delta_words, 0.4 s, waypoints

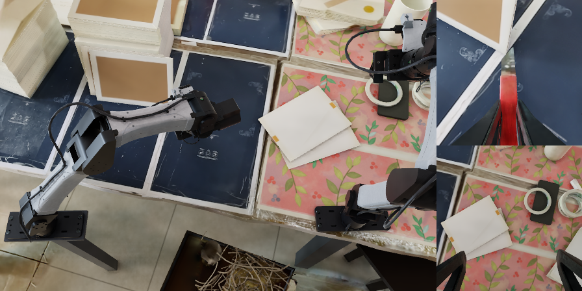R 419 718 538, 0 88 48, 100 -2 4, 98. L -82 957 534, -29 80 53, 91 5 42, 19. Camera 1026, 1 90 43, 100 -1 0

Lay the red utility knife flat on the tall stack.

R right 0 L left 118 up 141 away 51 tipaway 6 cw 26 tipright 1 close 19
